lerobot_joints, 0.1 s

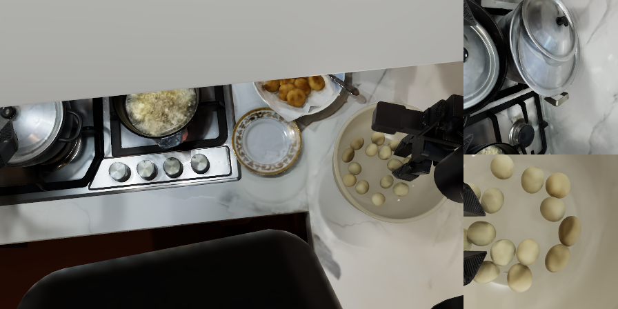R joints 16 -49 4 -112 38 38 84, 263 -412 38, -10 3 -99, 93 -34 -11, 38. L joints 19 8 29 -153 -14 70 -55, 377 340 259, 79 -20 -57, -25 -97 0, 103. Camera 142 -36 874, 21 -2 -98, -10 -99 0
{"right_j1.pos": 16.1, "right_j2.pos": -49.4, "right_j3.pos": 3.9, "right_j4.pos": -112.3, "right_j5.pos": 37.7, "right_j6.pos": 38.5, "right_j7.pos": 84.4, "right_grip.pos": 37, "left_j1.pos": 19.0, "left_j2.pos": 7.7, "left_j3.pos": 29.5, "left_j4.pos": -153.3, "left_j5.pos": -13.9, "left_j6.pos": 69.7, "left_j7.pos": -55.3, "left_grip.pos": 100}

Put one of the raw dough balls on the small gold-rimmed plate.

{"right_j1.pos": 16.0, "right_j2.pos": -49.1, "right_j3.pos": 4.2, "right_j4.pos": -111.8, "right_j5.pos": 37.7, "right_j6.pos": 38.2, "right_j7.pos": 84.0, "right_grip.pos": 36, "left_j1.pos": 19.0, "left_j2.pos": 7.7, "left_j3.pos": 29.5, "left_j4.pos": -153.3, "left_j5.pos": -13.9, "left_j6.pos": 69.7, "left_j7.pos": -55.3, "left_grip.pos": 100}
